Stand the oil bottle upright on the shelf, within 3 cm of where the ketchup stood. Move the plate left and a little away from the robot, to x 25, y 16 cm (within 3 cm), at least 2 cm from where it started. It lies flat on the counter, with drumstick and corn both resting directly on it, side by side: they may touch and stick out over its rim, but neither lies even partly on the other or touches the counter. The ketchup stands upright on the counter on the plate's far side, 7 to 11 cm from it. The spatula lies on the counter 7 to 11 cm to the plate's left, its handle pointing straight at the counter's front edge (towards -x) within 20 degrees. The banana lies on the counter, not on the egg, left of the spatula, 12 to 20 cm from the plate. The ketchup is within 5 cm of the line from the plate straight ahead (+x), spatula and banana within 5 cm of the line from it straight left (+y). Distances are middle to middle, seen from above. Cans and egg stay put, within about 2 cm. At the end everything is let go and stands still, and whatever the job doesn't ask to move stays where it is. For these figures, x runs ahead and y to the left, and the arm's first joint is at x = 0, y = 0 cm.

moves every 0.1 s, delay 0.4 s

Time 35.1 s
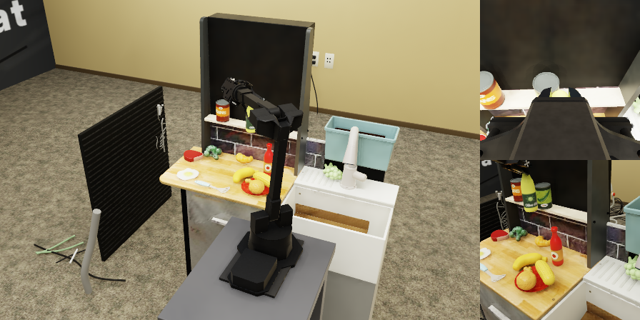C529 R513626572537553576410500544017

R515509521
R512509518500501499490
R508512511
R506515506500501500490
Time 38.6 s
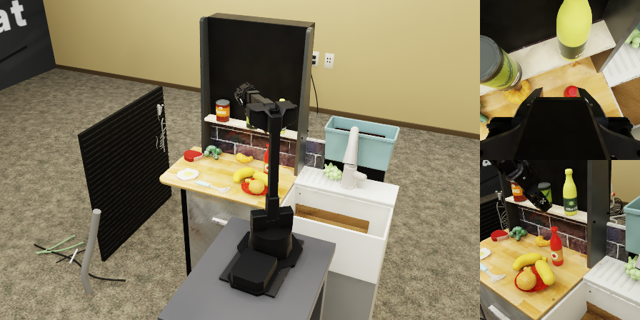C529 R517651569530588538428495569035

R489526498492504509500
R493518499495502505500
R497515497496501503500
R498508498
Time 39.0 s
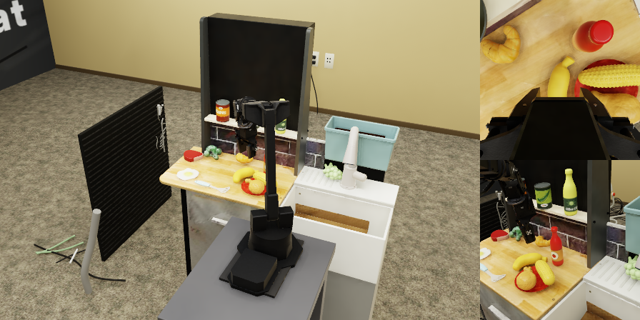C529 R506670565507599508438498579040

R499502500
hold
hold
hold
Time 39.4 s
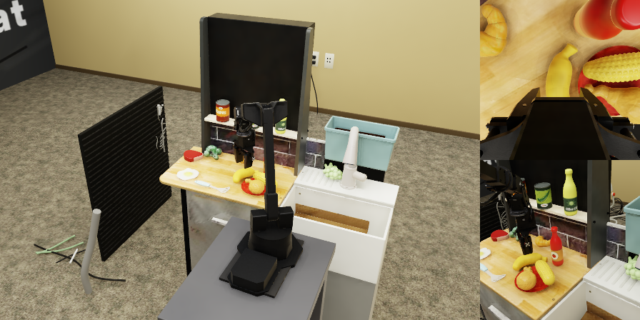C529 R504677565501600500440501580041

hold
R496508497500495500500
R493516495500490500500
R493518494499492500500
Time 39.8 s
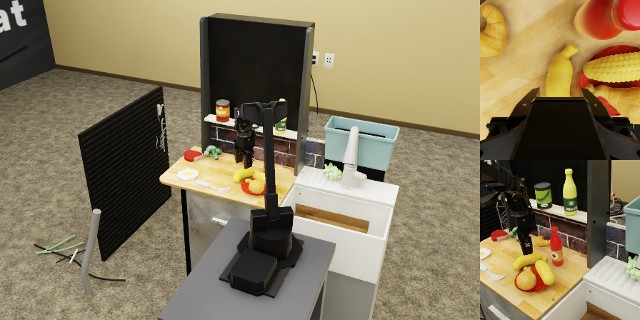C529 R504677565500600500441500581041

R495516496499496500500
R496512497
R497509497
R498506499
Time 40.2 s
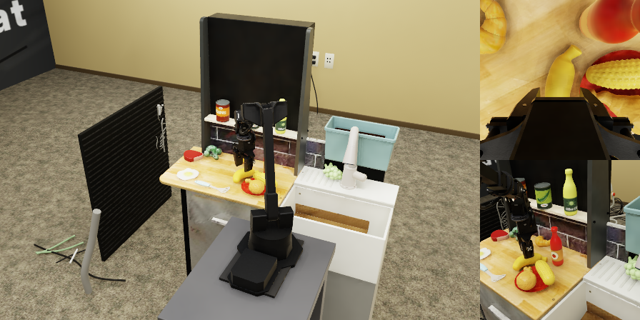C529 R504680564500600501436499577041

R500505499
R499504499500499500470
R499501498499500500470
R498500499499500500479
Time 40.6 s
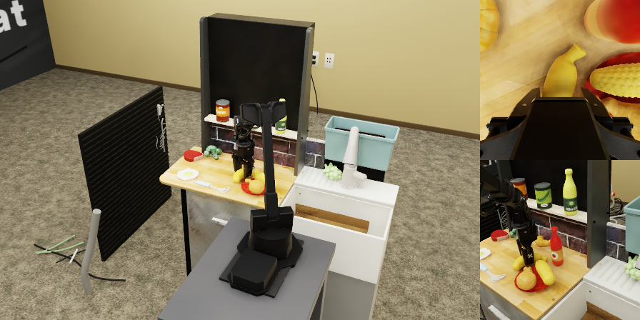C529 R503685564500600501434500575041

R498500499500500500480
R498500498499499500481
R498501498499500500481
R497488501
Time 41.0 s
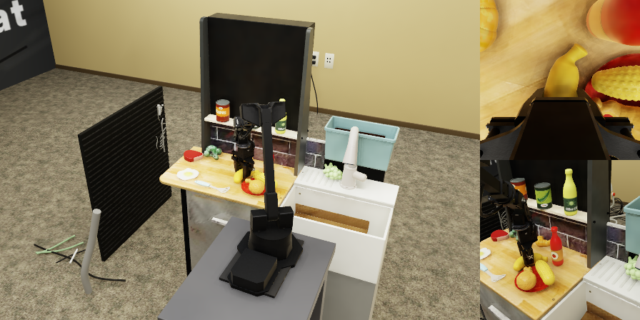C529 R503686564500600501433499575030

R495476503501499500490
R498472502501500499490
R500471502
R501481501
R500491501
R500495500
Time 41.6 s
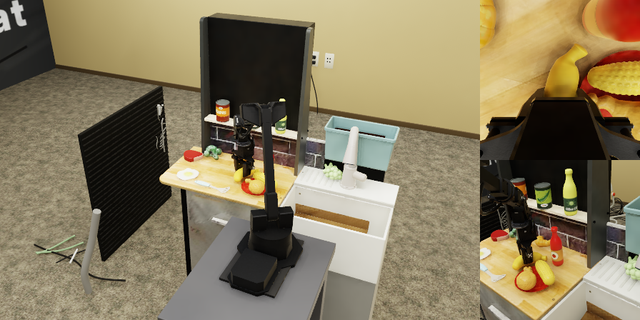C529 R503683563500600498433502574030

R500496500
R500496500
R500496500
R500497500
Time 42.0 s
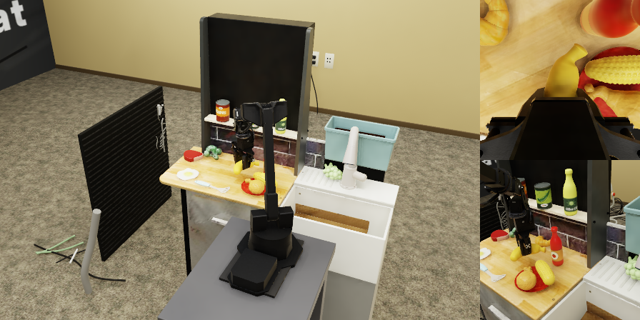C529 R503678564500600499433501575030

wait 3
R487502505
R475504509500499499490
R460504514
R452506516499498498490
R458510515
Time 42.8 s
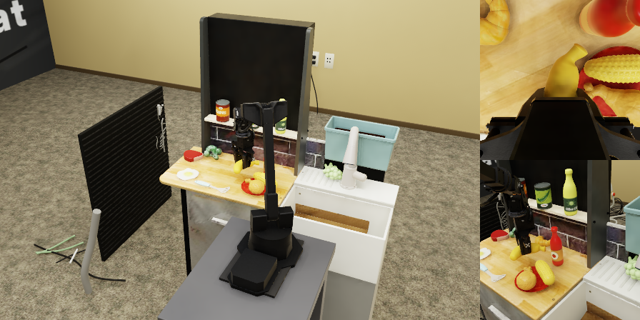C529 R502677564500600500434500575030

R467516511
R483521505
R493523502
R498518500
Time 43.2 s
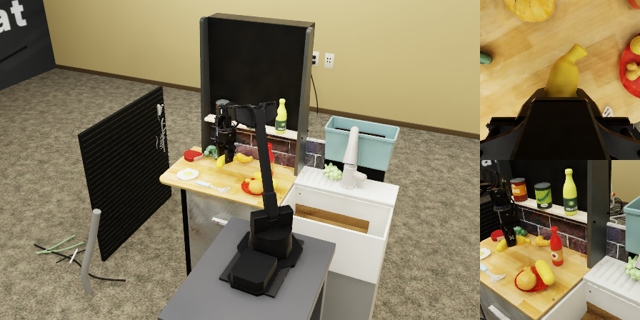C529 R487676570501600502434499575030

R499515499
R499510499
R499508500
R500508499500500499514
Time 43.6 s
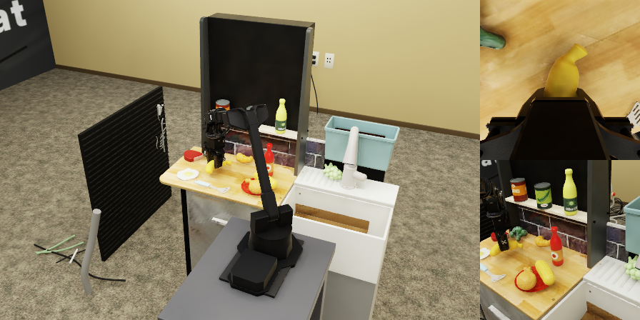C529 R481682571502600499433502575030

R500506499500500499514
R499505498500499500511
R499505499
R500504499
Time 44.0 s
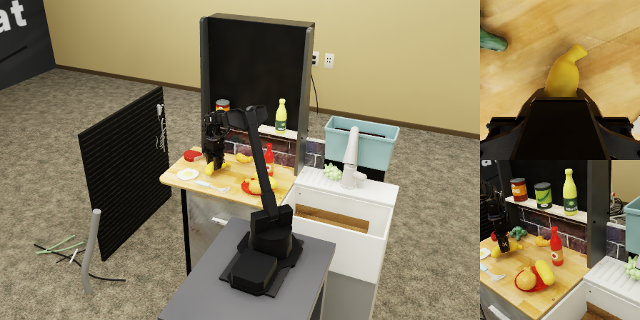C529 R480684572501600501434500575031

R500503500
R500503499
hold
hold
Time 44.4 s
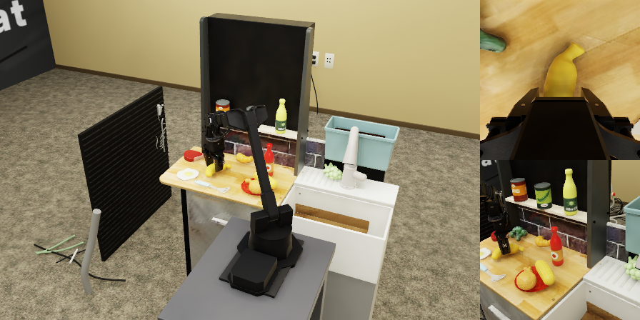C529 R480685572501600502434500575042

hold
hold
hold
R499486501
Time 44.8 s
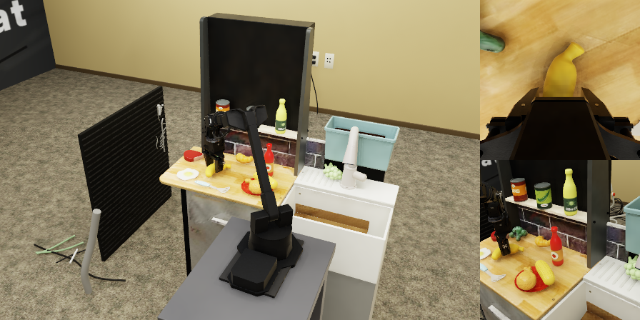C529 R480686572501600502434500575042

R499471502
R498468495500508500500
R497468490501516501500
R493480483501525501495
R491492479500533501495
R492500476500537501494
R492503475500538501500
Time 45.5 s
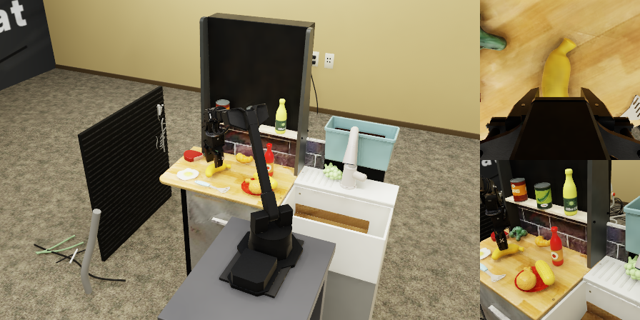C529 R480681571502600500437501578042

R493503476500536500500
R493504478500534500500
R495504482501528500500
R497504485501522500500
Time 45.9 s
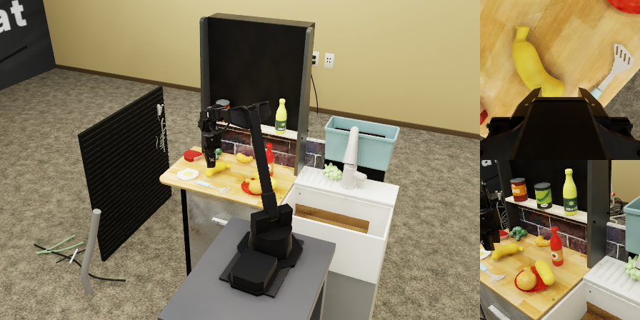C529 R477677563501600500487500599037

R498508489500515500500
R499511493500509499500
R500507497500505499500
hold
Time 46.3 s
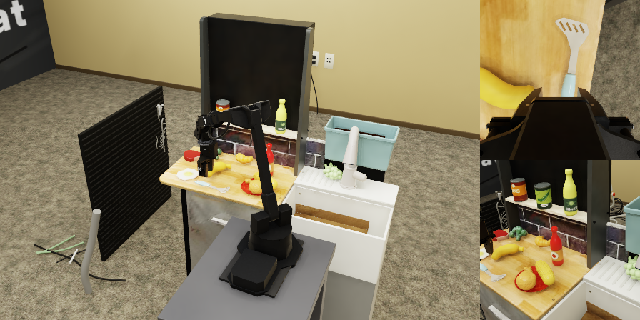C529 R475679555501600499531501595036

hold
hold
R501508501500501500495
R502516501500502500495
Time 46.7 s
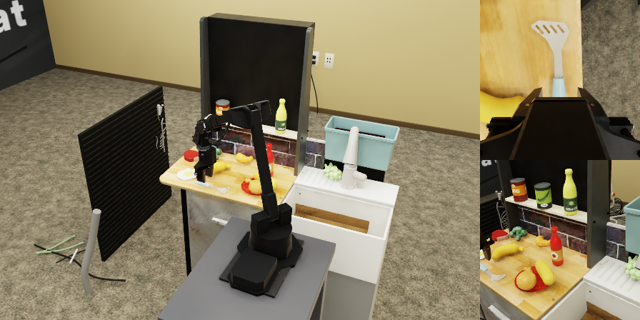C529 R474682552500600500546500589036

R502516500
R502512500
R502507501
R502505501
R502503501500501500468
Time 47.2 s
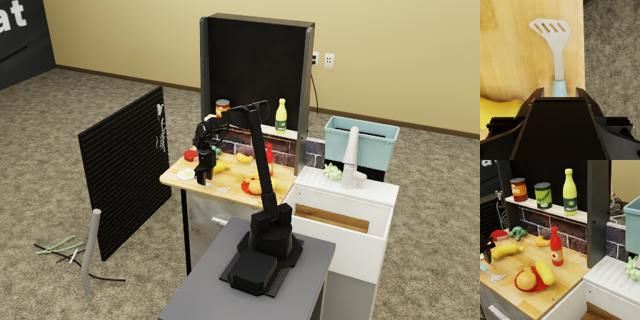C529 R474686552500600500547500588032

R501502500500501500468
R501501500500501500482
R502500501500501500484
R502500501500501500484
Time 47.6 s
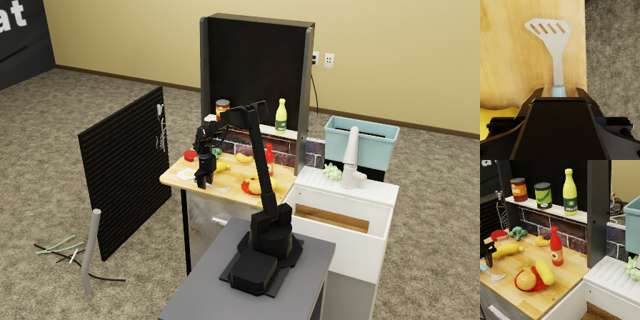C529 R474689552500600500547500588025

R502501500499501500484
R500487502
R499475502501500500490
R499470502
R498469503
R498480502
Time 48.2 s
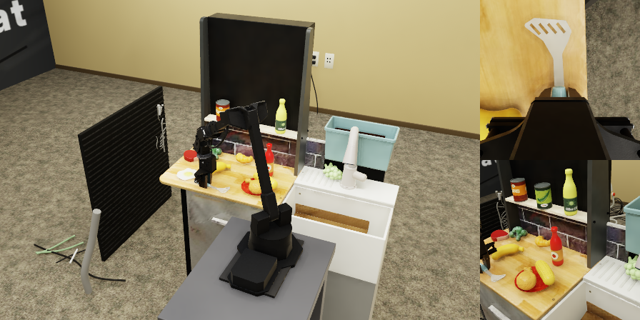C529 R474689552500600500547500588016

R499491502
R500496501
R499496501
R500496502
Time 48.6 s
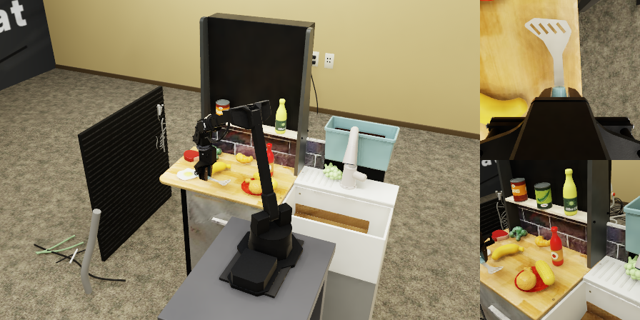C529 R475681551501600499548500588016

R500496501
R500497500
R500497500
R500497501
hold
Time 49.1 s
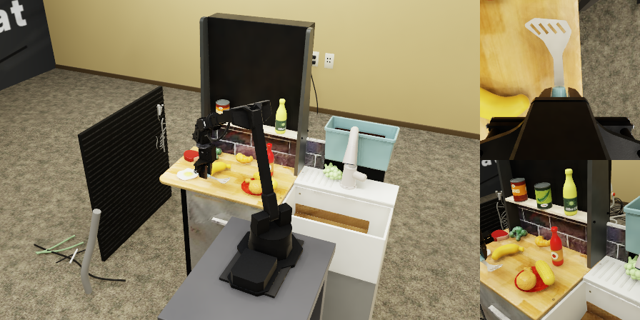C529 R475680552501600500548500588016

hold
hold
hold
R504502500499490501490
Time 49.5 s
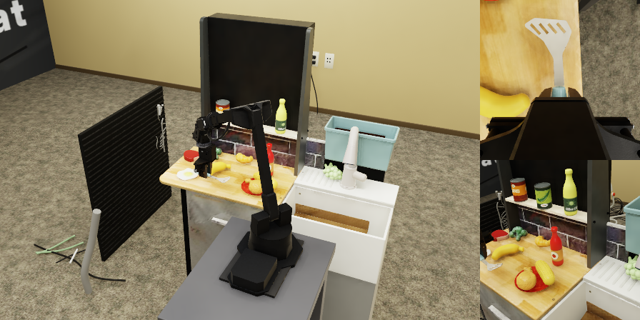C529 R475679552501600500548500588016

R508504500499480502490
R513503501500471502490
R517501502500465501490
R519502501500462501490
R518502500499461501490
R519502500499462502490
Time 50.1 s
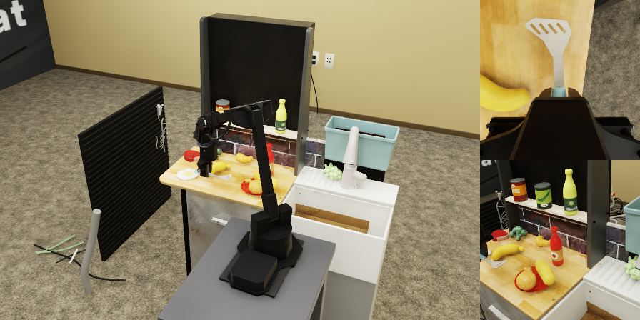C529 R476679552501600500526500597016

R520503500499461502490
R520506501499461501490
R520510502500461500490
R517517500500470500490
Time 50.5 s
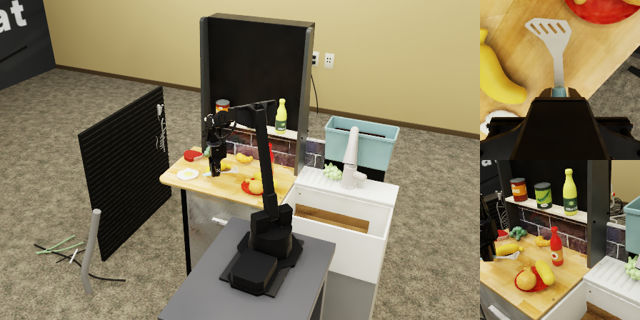C529 R483679553501600500466500594016

R514522500499479500490
R508519499499489500490
R504517498
R502512499
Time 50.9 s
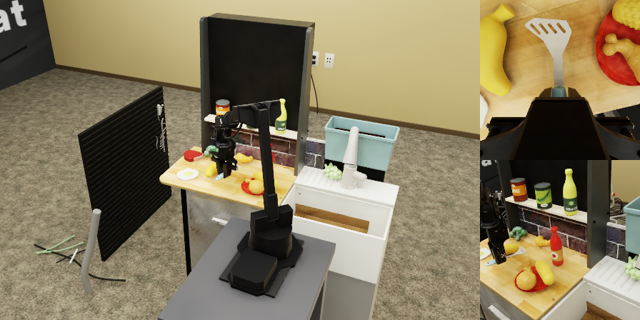C529 R489680553500600499422501562016

R502509499
R502507500500500500516
R502506499499500500516
R502505499499500500513
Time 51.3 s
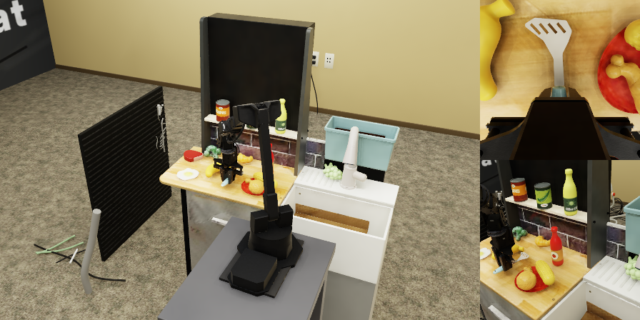C529 R492686554500600500412500547016

R502504499
R502504499
R502504499
R501503499
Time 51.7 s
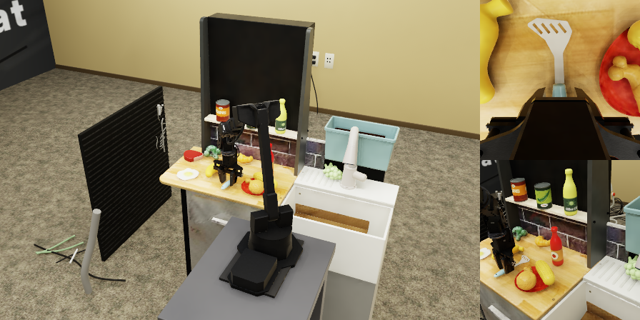C529 R492687554500600500412500547030

R501502499
hold
hold
hold
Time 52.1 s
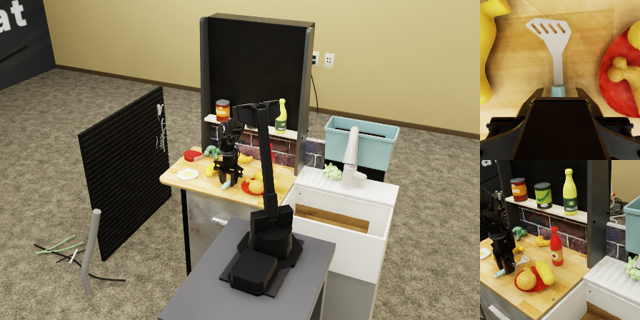C529 R492688554500600499411500546031

hold
R500486502
R500472503501501500500
R502459498501501500509
R503449495502500501509
R505453492502500500516
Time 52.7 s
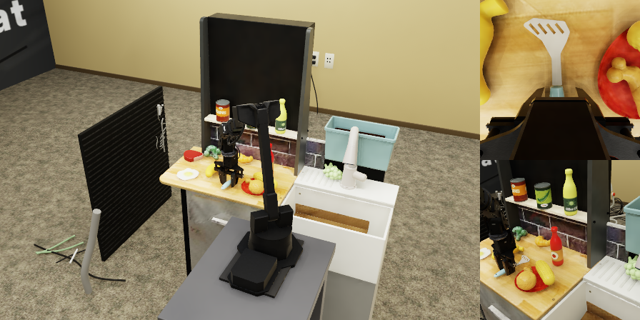C529 R492688553500600499411500546031

R506461492502500500512
R505472493501500500512
R504478495501500500506
R502487497
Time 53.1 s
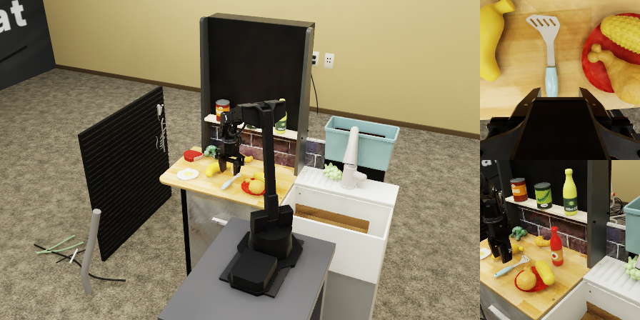C529 R494676551501600498411502546039

R501493500
R501496500
R501497500
R501496499
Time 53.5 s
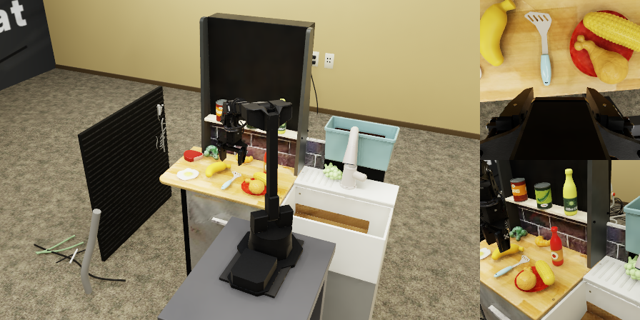C529 R495665548500600499411501546054

R501496500
R501497500
hold
hold
hold
